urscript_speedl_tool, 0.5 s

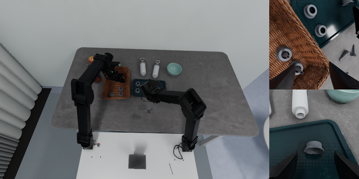R 161 882 576, 30 59 75, 94 -6 -33, 52. L -88 816 585, 54 84 -1, 72 -46 -51, 47. Camera 953, 1 84 54, 100 -1 0

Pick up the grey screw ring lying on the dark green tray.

speedl(in_tool([0.000, -0.001, 0.000, 0.00, 0.00, 0.00]), a=5) # right
rq_move(105) # right
speedl(in_tool([-0.064, 0.211, 0.014, -0.83, 0.09, 0.26]), a=5) # left
rq_move(115) # left
